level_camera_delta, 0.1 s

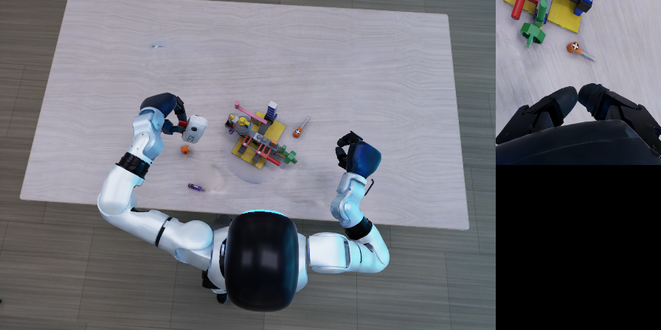R 264 806 242, -30 81 50, 28 -43 86, 0, tips -14 87 123, -12 93 121, -51 51 54. L -184 774 294, 33 91 -25, 12 22 97, 12, tips 0 73 125, 1 91 129, 43 43 56. Camera 996, 0 97 23, 100 0 0

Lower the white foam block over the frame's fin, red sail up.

R500500500t500501500i500501500m500500500 L518487495496516515488t500499500i500500500m500500500
